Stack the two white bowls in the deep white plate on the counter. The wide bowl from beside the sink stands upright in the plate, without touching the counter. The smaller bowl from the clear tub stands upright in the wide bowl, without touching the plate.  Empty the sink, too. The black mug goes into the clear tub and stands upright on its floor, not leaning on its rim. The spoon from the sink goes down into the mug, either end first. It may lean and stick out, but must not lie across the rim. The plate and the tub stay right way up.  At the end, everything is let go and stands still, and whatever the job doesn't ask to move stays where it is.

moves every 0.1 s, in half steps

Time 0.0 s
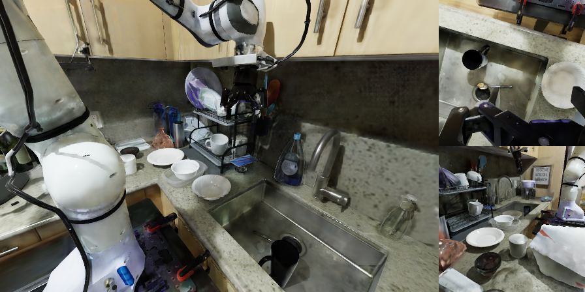C525 R518547385493597475418509557085e434466323

R496520502504502502460
R494540503509502505460
R489566507517504508460
R489584507521506510460
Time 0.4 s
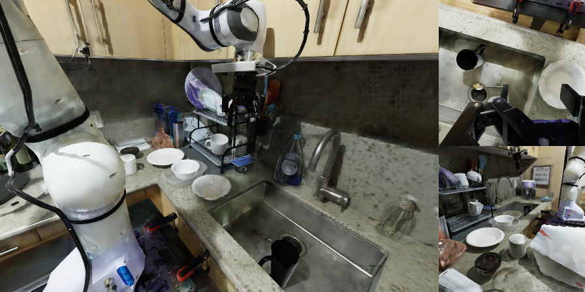C525 R517553386490597478419505558060e435466323

R487594507523506512467
R487596505525506511475
R487594507525506511484
R489592509527506511492
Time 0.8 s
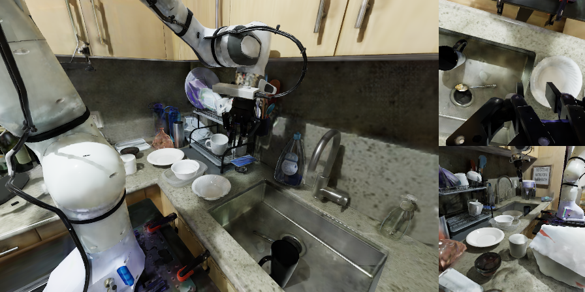C525 R515567387484598489421494561030e436466323

R491592511525504511500
R493592513525504511500
R498592516523504512500
R500592520524504514500
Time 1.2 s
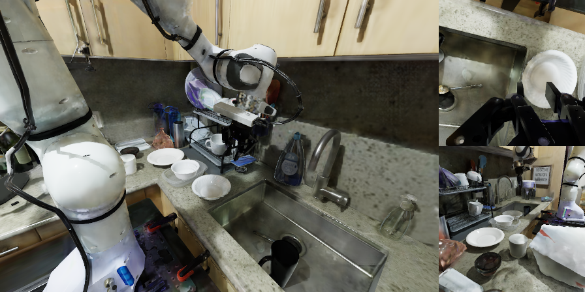C525 R513581388477597500423482562030e440466325

R504592522524502514500
R509592523522502514500
R511594525522502514500
R513594527522502514500
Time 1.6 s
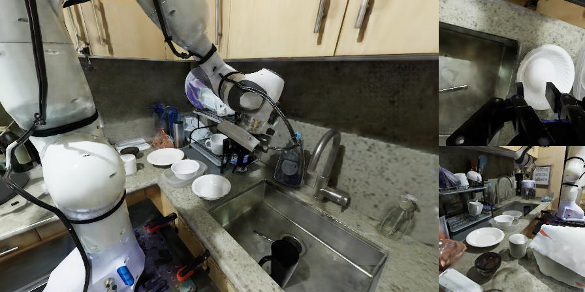C525 R513594391469594511426469560030e447468331

R513594529522502514500
R515594529522502514500
R517592528522502514500
R521588528519500512500
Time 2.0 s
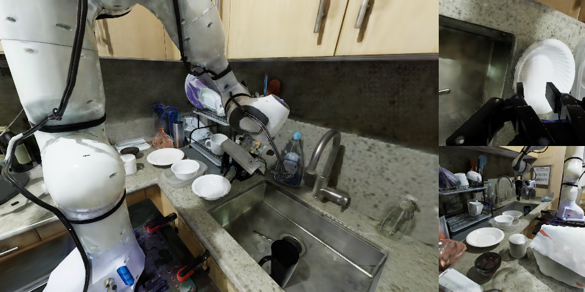C525 R512608395461590521430457557030e457471339

R522566522515500508500
R524556520515500506500
R522548520515500504500
R522542520515502504500
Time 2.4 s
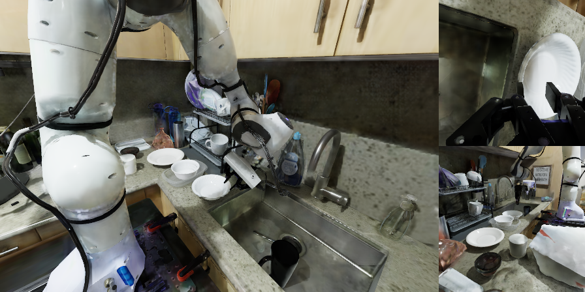C525 R512617397457586526433450554030e464475346

R520538518513502505500
R518530516510500503500
R514524515508500503500
R512518515508500503500
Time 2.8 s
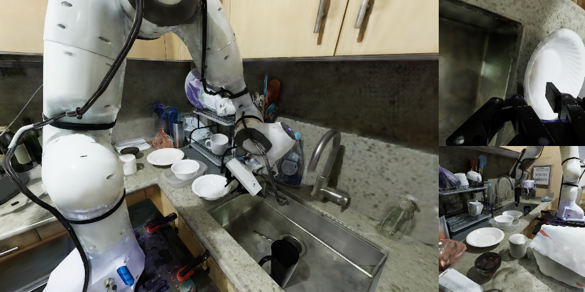C525 R513622398455584529434447553030e469478349

R512516517508500503500
R510516515510500503500
R510516515510500503500
R509514513508502503500
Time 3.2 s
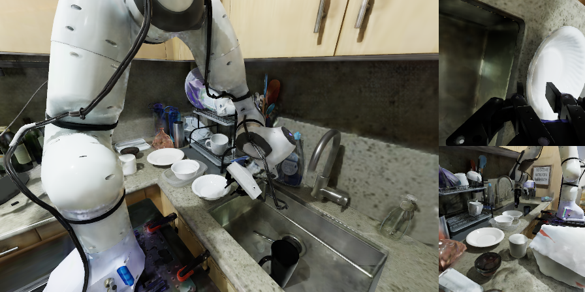C525 R513624399454583531435445552030e471479350

R509508511506502503500
R509502511506500501500
R509498509
R507496509
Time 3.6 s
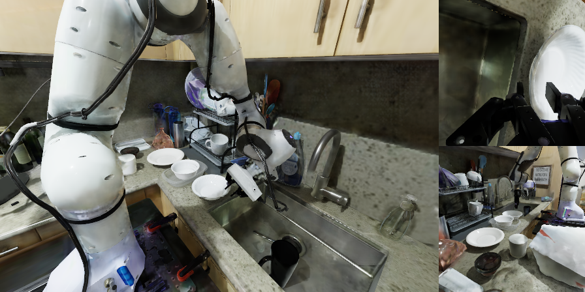C525 R514626399454583532435444551030e472480351

R507496509
R505496508
R502498504
hold
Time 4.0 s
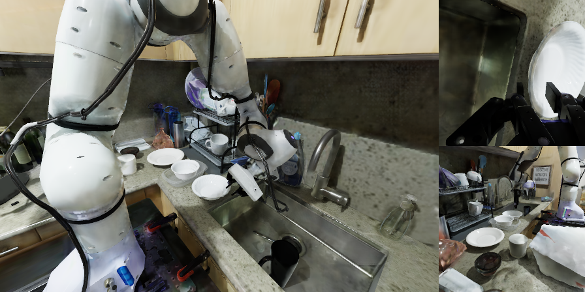C525 R515625400454582533435443550030e473481351

hold
hold
hold
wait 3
R497514506504500504500
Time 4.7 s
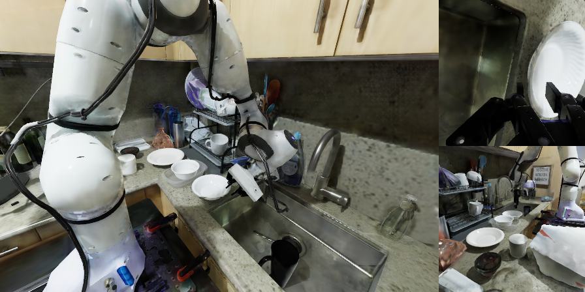C525 R514625400453582534435442550030e473481351

R493528513509500509500
R482546520509500507500
R476560525505500506500
R474560525
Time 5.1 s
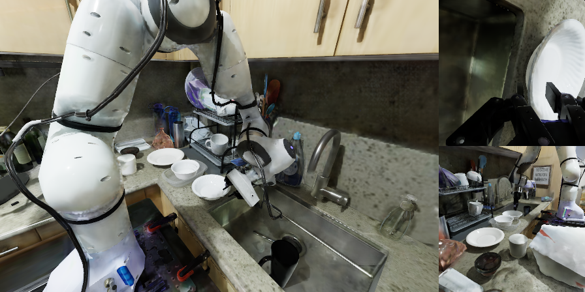C525 R511630403450578538438437547030e476484353

R478556522
R490544515
R495534511497500494500
R502522504497502492470
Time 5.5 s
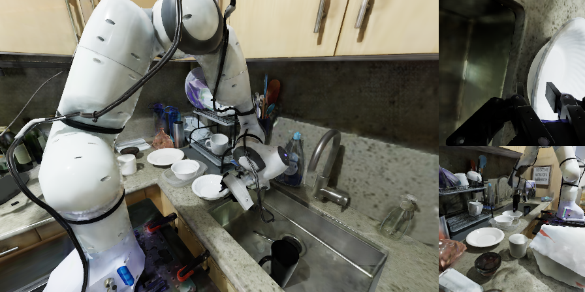C525 R507636406448576538439436546029e479487356

R508512499497502492470
R510508497497502492473
R508508497497500492482
R508508495497500492490
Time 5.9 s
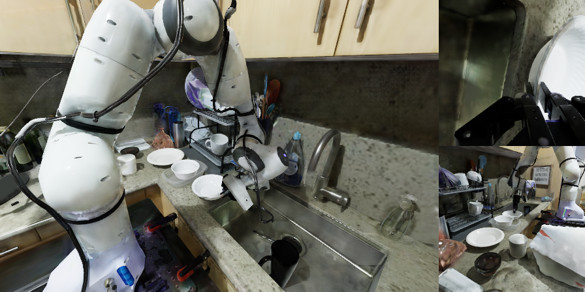C525 R507636407448576538439436547010e479487356

R508508495495500492490
R508488495495500492490
R508468495495500492490
R508442495495500494490
R503422494495500494491
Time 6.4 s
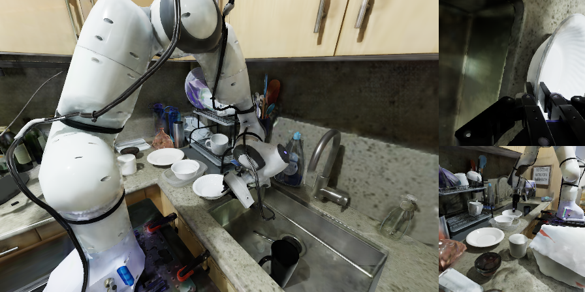C525 R509633408450577539438437546009e478486356

R497432488494500497491
R488446485
R482462482
R480474482494500503491
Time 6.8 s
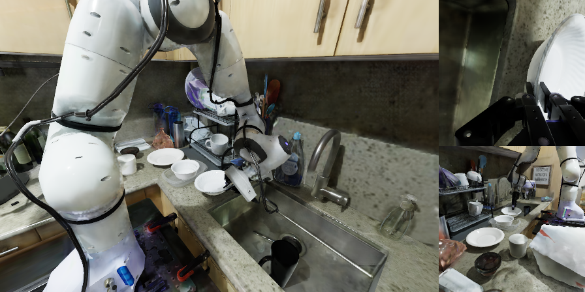C525 R511628408452579539437438547009e475483353

R480480482494500505491
R483480488
R487482493
R494486499
